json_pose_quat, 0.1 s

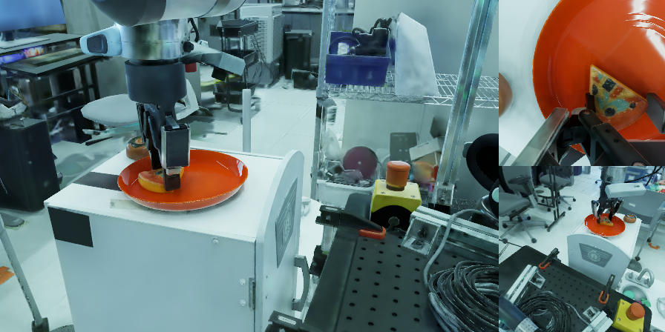R 563 15 18, 0 0 -100, -78 63 0, 55. Camera 242 476 278, 35 -84 -41, -92 -38 0
{"arm": {"position": [0.563, 0.015, 0.018], "rotation": [0.000, 0.429, -0.903, 0.001], "gripper": 0.055}}

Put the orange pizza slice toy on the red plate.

{"arm": {"gripper": 0.078}}
